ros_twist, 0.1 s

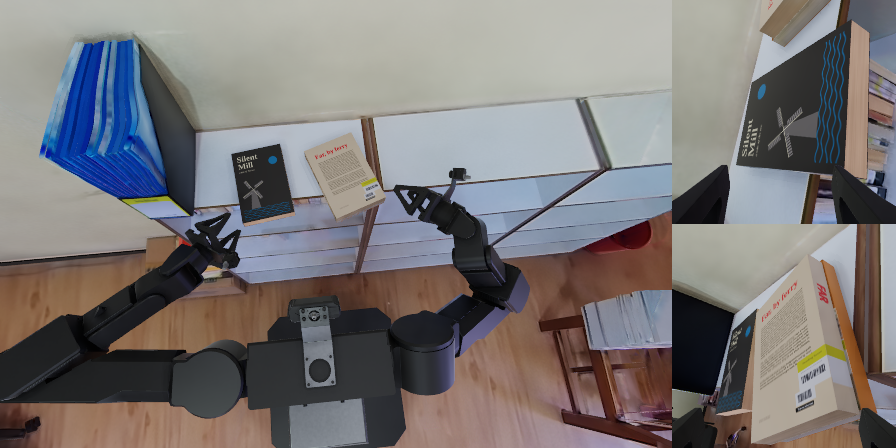R 358 -227 412, 70 64 -31, 15 -56 -81, 77. L 325 190 383, 75 -58 -33, -52 -21 -83, 52. Camera 31 -38 1212, 31 -2 -95, -9 -100 -1

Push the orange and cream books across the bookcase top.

right_twist: {linear: {x: -0.007, y: 0.000, z: -0.030}, angular: {x: 0.23, y: 0.11, z: -0.01}}
right_gripper: {position: 0.078}
left_twist: {linear: {x: 0.000, y: 0.000, z: 0.000}, angular: {x: -0.01, y: -0.01, z: 0.03}}
left_gripper: {position: 0.052}
